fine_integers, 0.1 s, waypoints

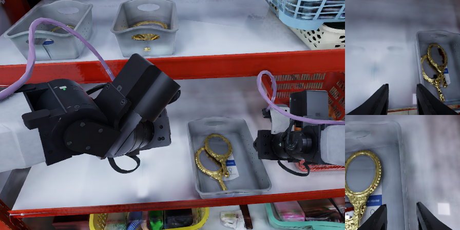R 329 -216 96, 64 16 -75, 9 -99 -13, 29. L 251 57 230, 73 -11 -68, 3 -98 19, 27. Camera -81 -11 566, 74 5 -67, 5 -100 -3
32913,-21595,9588,-28024,-633,-10342,2945,25054,5729,23020,27303,1618,11705,2722

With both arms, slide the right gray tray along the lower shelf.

32895,-21568,9579,-28027,-625,-10309,2966,28771,-199,15304,27614,2229,11141,2770
